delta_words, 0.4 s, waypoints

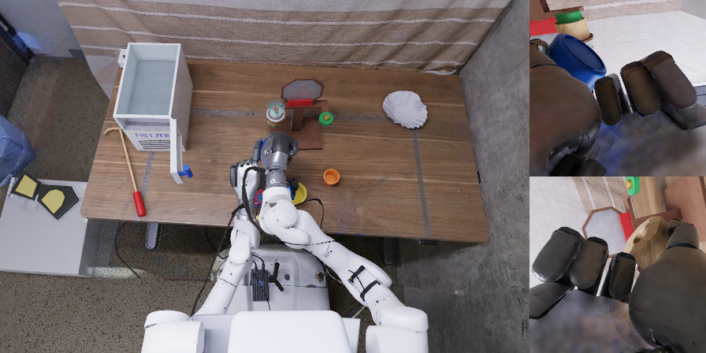R 84 959 484, 59 64 50, 20 48 -85, 53, tips -54 -134 234, -56 -199 235, -22 -142 136, 2 -144 130, 17 -149 127. L 9 1018 497, 26 38 89, -52 -72 46, 64, tips -79 133 216, -81 212 217, -40 149 120, -16 154 117, 1 158 112. Camera 1221, 1 93 38, 100 -1 0

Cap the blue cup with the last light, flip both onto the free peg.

R left 14 down 3 near 1 tipaway 0 close 17i500500500m500500500l500500500 L right 0 tipaway 0 close 17t500500500i500500500l500500500
